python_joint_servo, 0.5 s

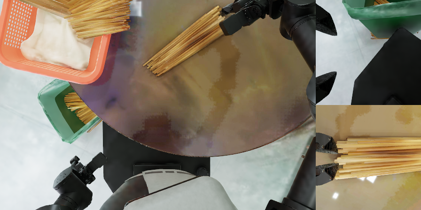R joints 96 -151 -54 -45 -18 -25 45, 562 -241 20, 8 23 -97, 82 53 19, 19. L joints 38 31 -25 -93 -16 47 -11, -35 335 -249, -3 10 -99, -78 -62 -4, 76. Camera 295 34 1040, -4 -3 -100, -1 -100 3
right.servo_j([1.674, -2.632, -0.944, -0.778, -0.318, -0.434, 0.780])
right.gripper.move(0.019)
left.servo_j([0.661, 0.537, -0.433, -1.615, -0.279, 0.816, -0.201])
left.gripper.move(0.076)

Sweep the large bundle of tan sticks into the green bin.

right.servo_j([1.669, -2.632, -0.944, -0.805, -0.319, -0.414, 0.779])
right.gripper.move(0.020)
left.gripper.move(0.077)
